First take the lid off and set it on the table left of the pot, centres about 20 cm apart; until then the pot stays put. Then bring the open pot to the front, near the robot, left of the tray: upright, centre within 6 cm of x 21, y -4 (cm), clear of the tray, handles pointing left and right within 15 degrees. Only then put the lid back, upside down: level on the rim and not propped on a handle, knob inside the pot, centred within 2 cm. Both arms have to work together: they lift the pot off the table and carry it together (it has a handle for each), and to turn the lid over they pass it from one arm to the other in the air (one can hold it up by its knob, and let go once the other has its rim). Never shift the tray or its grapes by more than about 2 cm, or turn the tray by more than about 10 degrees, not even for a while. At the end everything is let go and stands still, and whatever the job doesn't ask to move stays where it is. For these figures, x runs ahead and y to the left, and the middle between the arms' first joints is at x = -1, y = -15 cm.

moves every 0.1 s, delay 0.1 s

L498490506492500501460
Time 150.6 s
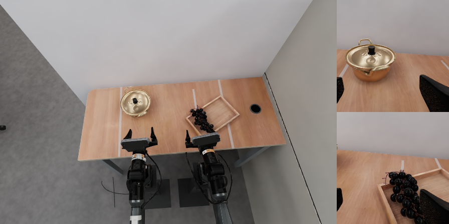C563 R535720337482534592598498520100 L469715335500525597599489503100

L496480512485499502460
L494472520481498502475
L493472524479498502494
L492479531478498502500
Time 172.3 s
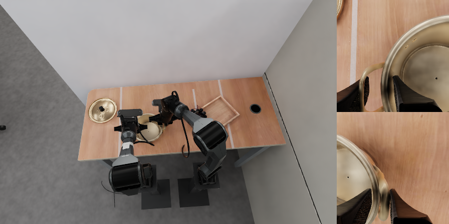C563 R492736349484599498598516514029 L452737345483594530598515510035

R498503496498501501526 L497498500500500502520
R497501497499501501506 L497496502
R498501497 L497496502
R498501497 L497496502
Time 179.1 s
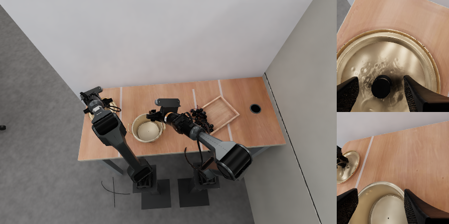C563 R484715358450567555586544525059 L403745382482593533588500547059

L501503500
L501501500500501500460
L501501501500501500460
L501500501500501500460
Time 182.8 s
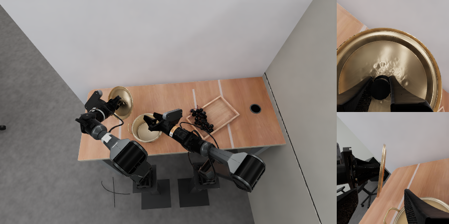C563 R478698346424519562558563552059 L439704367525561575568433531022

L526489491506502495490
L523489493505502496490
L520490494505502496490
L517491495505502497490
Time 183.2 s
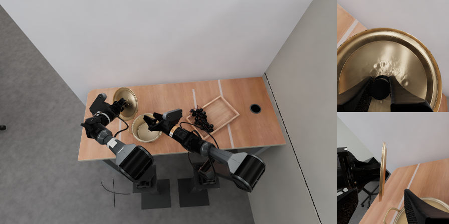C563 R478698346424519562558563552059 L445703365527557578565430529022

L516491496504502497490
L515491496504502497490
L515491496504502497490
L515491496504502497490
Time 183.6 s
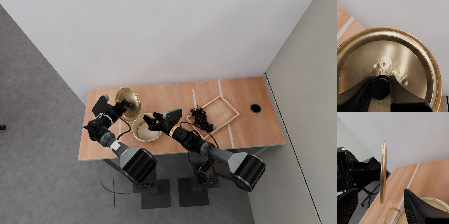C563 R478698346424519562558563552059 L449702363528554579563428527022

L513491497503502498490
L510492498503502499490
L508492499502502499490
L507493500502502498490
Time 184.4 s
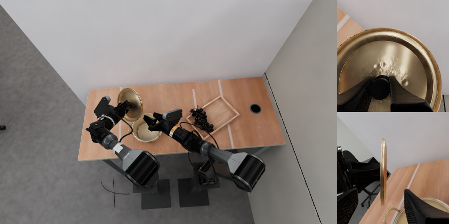C563 R478698346424519562558563552059 L451701362529552580562426525022

L502497500
L501498501
hold
hold
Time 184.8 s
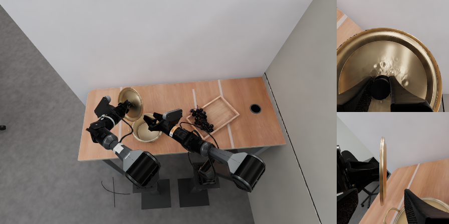C563 R478698346424519562558563552059 L452700362530551580562426525022

R489503508500500500486
R480505515500500500486
R476505518500500500492
R477504518
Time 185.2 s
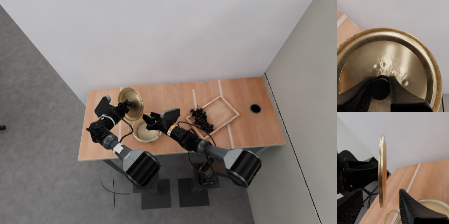C563 R474699348424519562558563552046 L452700362530551580562426524022

R484502512
R486502511
R488502510
R488502510
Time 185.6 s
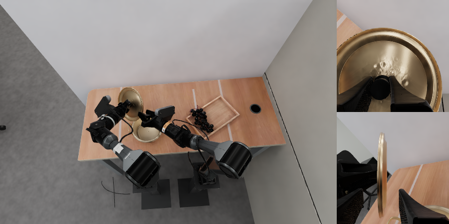C563 R469700351424519562558563552045 L452700362530551580562426524022

R489502509
R490502508
R492502506
R492502506
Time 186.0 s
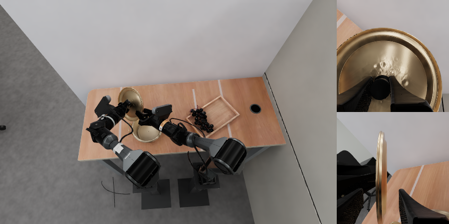C563 R466701353424519562558563552045 L452700362530551580562426524022

R492502507
R493501507
R494501506
R496501504500500500460
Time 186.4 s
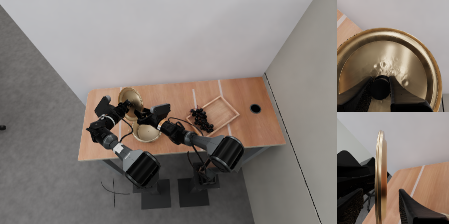C563 R465701354424519562558563552045 L452700362530551580562426524022

R497501503500500500460
R497501503500500500470
R497501503500500500490
R497499501500500500492
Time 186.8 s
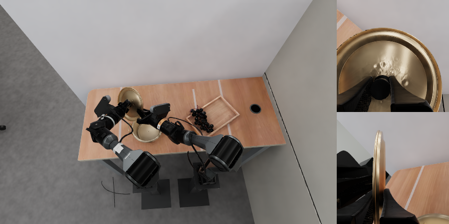C563 R464702355424519562558563552008 L452700363529551581563426524022

R498499501500500500492
R499499500500500500493 L502500499
L502500499
L502500499
L502500499
L502501499
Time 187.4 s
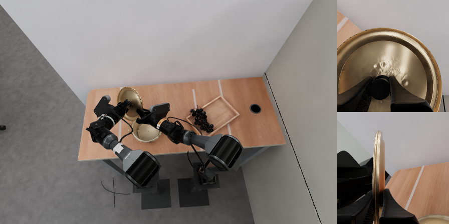C563 R464702356424519562558563551008 L451700363529551581563426525022

L502501499
L502501499
L502501499
L502501499
L502501499
L502501499
L502500499
L502500499
L502500499
L502501499
L502500499
L502500500
hold
L502501500
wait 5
L501500500500501499539
L501500500500501499539
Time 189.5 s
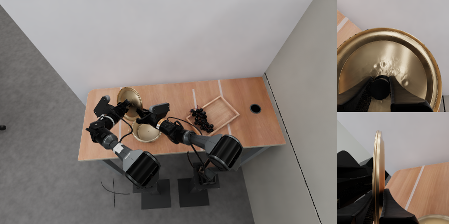C563 R464702355424520562558563551008 L451700363529551581563426524026

L500501500500500500530
R499494501 L494502501499498502510
R499492501503499503494 L492503502499497502500
R499492501503499503494 L492503502499497502500
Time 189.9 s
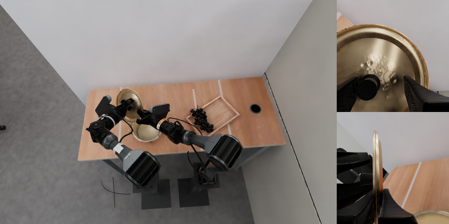C563 R464704355425523562560563550007 L454699362533550580561424522059

R498493500503499502494 L492503501500497502500
R498493500 L489498497500497502500
R498494499 L485494494500496503500
R499495499 L483488490500494505500
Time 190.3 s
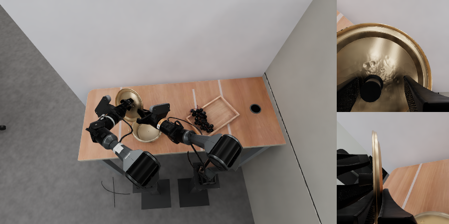C563 R464703356424521562559563551006 L453699362532550580561424523059

R500498500 L482484487500493508500
R505503497502500496495 L483482488501494511500
R510507493505500492495 L484482489501495513500
R517511486510498487495 L486486491501499514500
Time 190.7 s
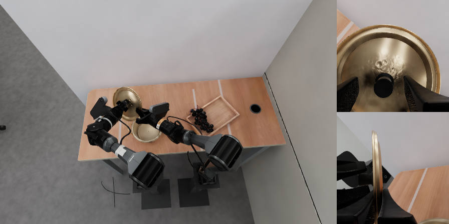C563 R463700355423516561557561555006 L448696359524553582565429527059

R523515481513497483495 L487490493500501515500
R526516479515496482495 L489496498499507517460
R526515478516495481495 L490501501498511518460
R526515477516495481495 L490507505497514518460
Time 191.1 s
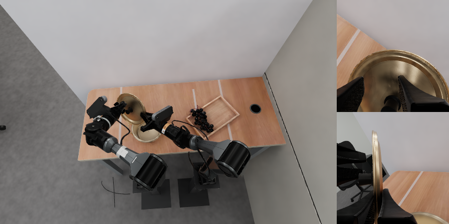C563 R469701348422517560560543567006 L446694357519557580575439526035

R527515478516496481495 L492511507497517517475
R523516482515497480495 L492513508497519517491
R519517485516497479495 L492514510497519517500
R512515491520495476495 L492514510497519517500
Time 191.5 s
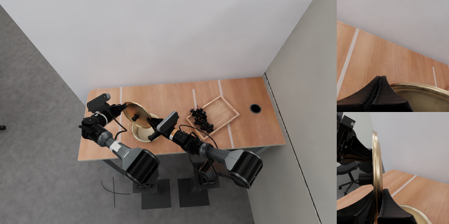C563 R477701342421516559561517577006 L444699359525564573587453512000

R508515497523495474495 L492514510497519517500
R505515499529494469495 L491514510497519517500
R505515500535493465495 L492515510497519516500
R503511498540491462495 L495516510497520515500
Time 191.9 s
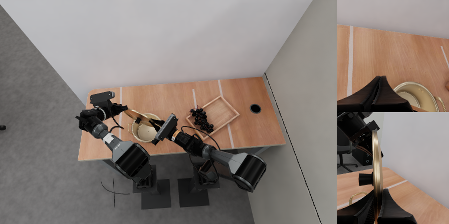C563 R478702341421518559555478580006 L443705362530572563594467493000

R503510499540491462495 L495516509497520515500
R504509500536492466495 L498516508497520515500
R504510501532493469495 L501516508497521514500
R504514501525495474495 L503517508496521513500
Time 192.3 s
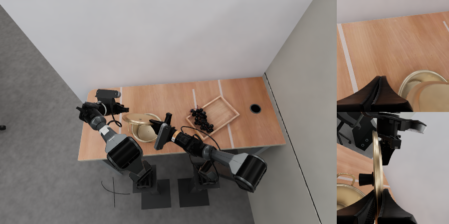C563 R478702340421518558529427562006 L445711365534579551593478471000

R504518502520496477495 L503517508496521513500
R504521502517497480495 L504518507496521513500
R504524501515497481495 L505518507496521513500
R504525501513498482495 L504517507497519512500
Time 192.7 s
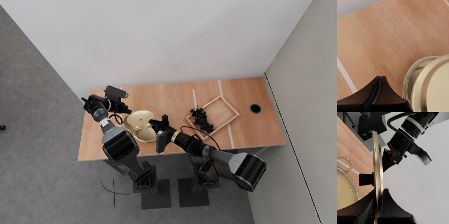C563 R478704340420518558508408539006 L448718367535586536585486450000

R504524502511499484495 L502514507498517511500
R505522502508499486495 L500511507499514510500
R505519502504500490495 L497505506500508507500
R505519501502501492495 L496504506501506507500
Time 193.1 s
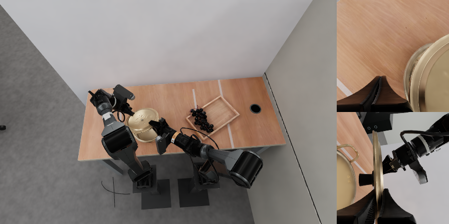C563 R478706340421518558494403523006 L451724367534591524575489435000

R505519501502501492495 L496503506502506507500
R505519501502500491495 L496504507502506508500
R505519501502500491495 L496504507502506508500
R505519501502500491495 L496505508502506508500
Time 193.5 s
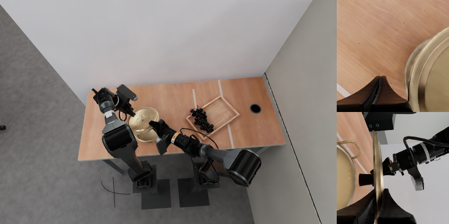C563 R478708340421518558489402516006 L452726368531593521570492429000

R505519501502501491495 L496504507502505507500
R505518501500501493495 L495501507503503505500
R505516501498501494495 L494499506503502503500
R505515501496502496495 L493498505503501503500
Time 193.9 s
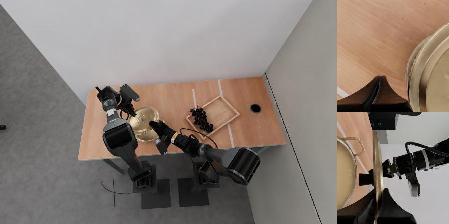C563 R478709340421518558485402510006 L453728368528594518567495426000

R505515501496502496495 L493497505502500503500
R505515501496502496495 L493497505502499502500
R505514501497502496495 L494497505502499502500
R504511500497501497495 L495498504
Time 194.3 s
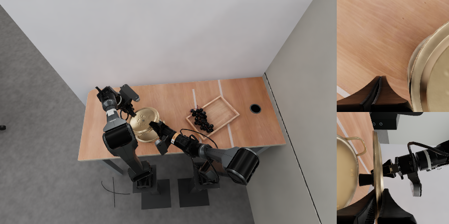C563 R478710340421520558483402511006 L453728369528594519566495425000

R503507500498501498495 L496498503
R501504500 L497499501
L498499500
hold
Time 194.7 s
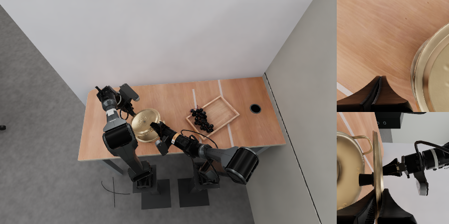C563 R479712340422523559481403513006 L452728370526594520566497425000

hold
hold
R501504498 L505511494
R503508495 L510523487
R502510496 L512525484
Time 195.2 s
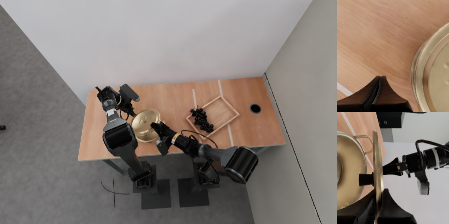C563 R480714340423524559480403514006 L452730369526595520567497425000

R500508498 L513520485
R499504500502499502495 L512510491
R499501500502499502495 L510504495
R498500499501499501514 L508501497
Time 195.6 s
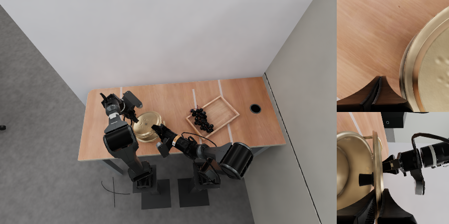C563 R480718339423525559480403514006 L454736364525595519567497426000

R499498499499499500511 L507499498
R500509499496499496519 L506499499
R500520498492499491512 L506499499
R500527498490499488506 L506499499
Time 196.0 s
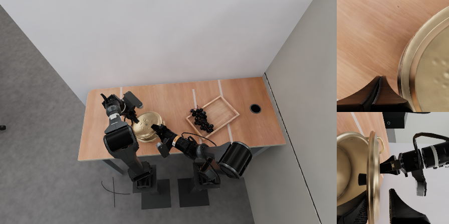C563 R480719339423527558478404516024 L455736364525595519567498426000

R501532499489500487500 L506499499
R505525495490500488500 L505499499
R508516492491499489500 L503499499
R512509489492499491500
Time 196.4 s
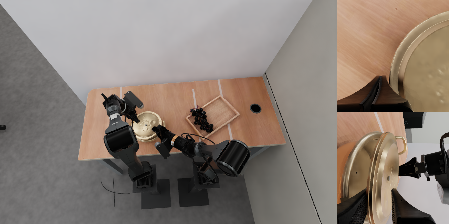C563 R482728338428543554465410525027 L456736364526595520567497425000

R513505487494499493500
R511503491497500496500
R511503492 L501500499
R511504491 L502501498
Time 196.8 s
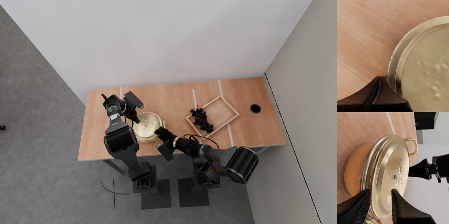C563 R485729335431550552459414530027 L456736364526594520567498425000

R511505491 L502501497
R511506491 L502501497
R508505493 L501500498
R508504494 L502500497
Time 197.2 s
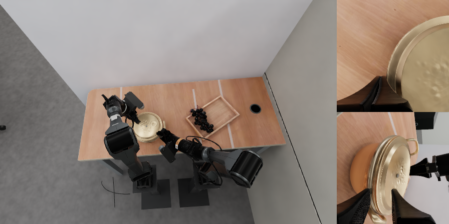C563 R487729333431550552460413529027 L456736363526594520567498425000

R508502493 L503500497
R509502493 L503500496
R507504494 L503501497
R505505496 L502501497
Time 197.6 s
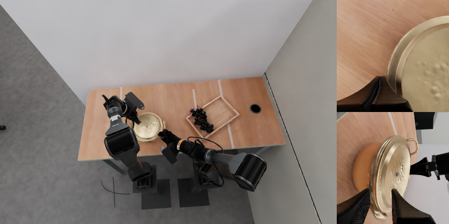C563 R489729332430550552460413529027 L457736363526594520566498425000

R504504497 L502501498
R504504497 L501501498
R504504497
R504504498
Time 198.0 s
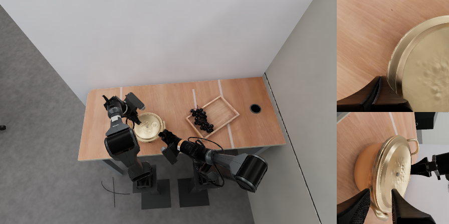C563 R489729331431550552460413529027 L457736362526594520566498425000

R503503498
R502502499
hold
hold
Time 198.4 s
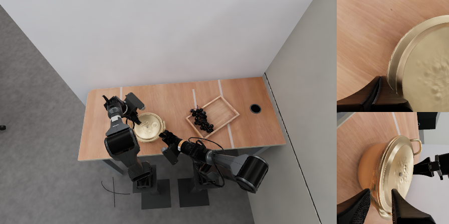C563 R490730331431551551458414530027 L458736362526594520566498425000

hold
R501488499503500503532 L496496505
R503476498505500506532 L491491511
R504469497507500508518 L487481516501500501540
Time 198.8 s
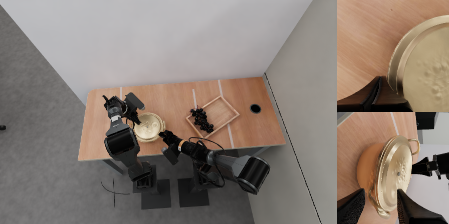C563 R491728331430549552460413529049 L457735363526594521566498425000

R505468497507500508500 L484474518501499501540
R505467497508500508500 L482467517501499501540
R505466498508501509500 L480462516500499501529
R502475499506501506500 L485474509499499501515
